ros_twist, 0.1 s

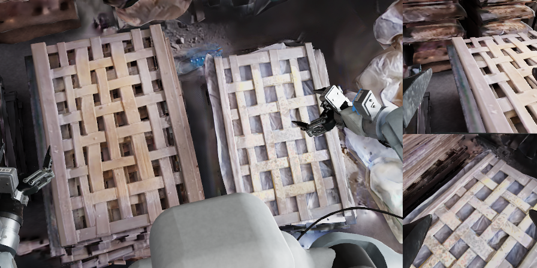R 424 -328 414, 57 47 -67, 66 -75 5, 101. L 417 333 540, 94 -25 -24, -26 -97 0, 101. Camera -21 34 1588, 34 -7 -94, -21 -98 0

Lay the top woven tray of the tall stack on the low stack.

right_twist: {linear: {x: 0.018, y: 0.140, z: 0.058}, angular: {x: -0.05, y: -0.02, z: 0.35}}
right_gripper: {position: 0.096}
left_twist: {linear: {x: 0.000, y: 0.000, z: 0.000}, angular: {x: 0.00, y: 0.00, z: 0.00}}
left_gripper: {position: 0.101}
